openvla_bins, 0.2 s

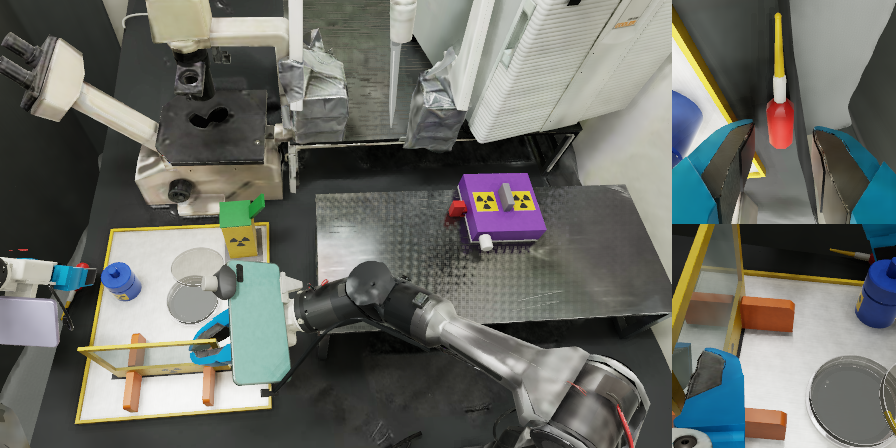R -212 197 718, -83 35 43, -10 -86 50, 5. L -495 93 875, -2 16 99, -99 -11 0, 45. Camera 856, 6 -51 -86

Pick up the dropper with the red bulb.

128 128 128 128 128 128 0 128 129 131 126 128 129 76
